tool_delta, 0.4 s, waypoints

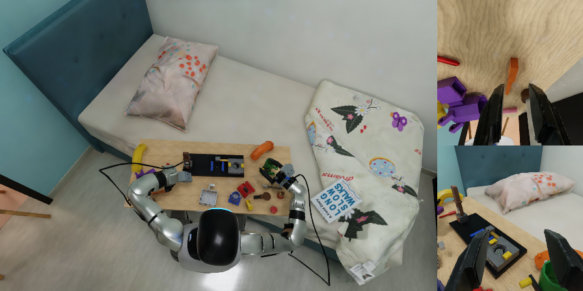R 226 937 425, -70 0 71, 71 0 70, 60. L -221 1078 366, -22 97 -6, 25 0 -97, 27. Camera 1226, 2 87 48, 100 -2 0

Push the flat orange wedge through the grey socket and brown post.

R500500500500500500500 L501500536503500510499
